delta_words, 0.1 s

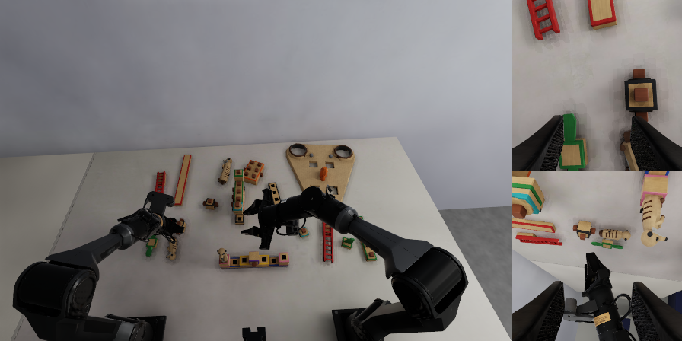R -41 682 346, -73 66 16, -7 16 -98, 50. L -332 794 404, -14 88 46, 96 24 -15, 50. Camera 887, -2 79 62, 100 3 0

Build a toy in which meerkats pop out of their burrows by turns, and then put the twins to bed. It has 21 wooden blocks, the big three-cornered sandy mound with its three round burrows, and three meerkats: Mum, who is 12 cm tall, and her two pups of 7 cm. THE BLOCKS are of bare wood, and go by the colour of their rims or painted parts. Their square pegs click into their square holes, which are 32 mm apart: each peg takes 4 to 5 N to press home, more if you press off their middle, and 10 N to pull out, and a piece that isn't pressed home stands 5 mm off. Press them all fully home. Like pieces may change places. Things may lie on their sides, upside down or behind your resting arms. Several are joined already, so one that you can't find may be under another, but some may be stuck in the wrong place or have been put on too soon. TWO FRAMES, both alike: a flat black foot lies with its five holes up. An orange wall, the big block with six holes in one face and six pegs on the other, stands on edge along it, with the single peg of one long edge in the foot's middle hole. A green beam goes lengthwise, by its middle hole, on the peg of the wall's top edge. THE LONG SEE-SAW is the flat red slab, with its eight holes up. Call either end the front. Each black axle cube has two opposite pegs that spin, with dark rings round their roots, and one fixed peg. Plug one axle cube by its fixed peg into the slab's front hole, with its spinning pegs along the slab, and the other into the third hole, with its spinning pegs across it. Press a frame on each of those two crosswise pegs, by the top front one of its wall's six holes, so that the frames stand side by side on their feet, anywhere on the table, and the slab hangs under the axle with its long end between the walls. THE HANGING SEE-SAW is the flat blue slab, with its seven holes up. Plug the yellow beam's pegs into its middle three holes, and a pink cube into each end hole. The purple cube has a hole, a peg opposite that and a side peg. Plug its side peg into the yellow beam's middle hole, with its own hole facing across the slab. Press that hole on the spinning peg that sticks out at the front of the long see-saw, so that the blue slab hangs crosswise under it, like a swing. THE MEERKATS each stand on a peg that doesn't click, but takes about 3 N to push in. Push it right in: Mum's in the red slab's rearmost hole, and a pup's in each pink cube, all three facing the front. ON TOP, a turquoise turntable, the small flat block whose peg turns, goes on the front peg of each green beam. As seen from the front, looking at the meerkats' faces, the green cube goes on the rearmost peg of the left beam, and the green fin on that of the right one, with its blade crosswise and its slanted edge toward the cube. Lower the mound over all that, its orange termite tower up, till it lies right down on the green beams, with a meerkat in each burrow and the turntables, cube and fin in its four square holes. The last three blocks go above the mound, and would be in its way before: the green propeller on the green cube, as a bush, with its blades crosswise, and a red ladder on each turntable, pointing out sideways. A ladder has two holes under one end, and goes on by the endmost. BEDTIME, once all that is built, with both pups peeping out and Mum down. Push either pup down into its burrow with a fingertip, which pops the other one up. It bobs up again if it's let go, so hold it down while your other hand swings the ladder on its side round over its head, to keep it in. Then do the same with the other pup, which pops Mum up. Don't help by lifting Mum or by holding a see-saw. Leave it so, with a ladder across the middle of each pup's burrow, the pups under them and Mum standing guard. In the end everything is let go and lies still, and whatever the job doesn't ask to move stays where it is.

R up 7 near 1 tipleft 1 L left 12 down 5 near 11 tipnear 9 ccw 9 tipright 1
